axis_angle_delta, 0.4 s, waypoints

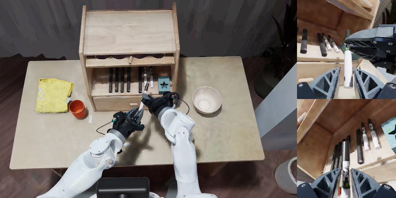R 486 -65 251, 77 49 -41, 6 -69 -72, 14. L 431 -43 230, 80 -54 -24, -41 -80 43, 21. Camera -39 -46 1272, 45 -3 -89, -2 -100 2

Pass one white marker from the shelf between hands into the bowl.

right position: -0.5 -2.2 -0.2; rotation: -0.95 -0.26 -0.16 4.0; gripper: 0.0
left position: 1.0 0.6 1.3; rotation: 1.00 0.02 0.07 8.2; gripper: 2.0
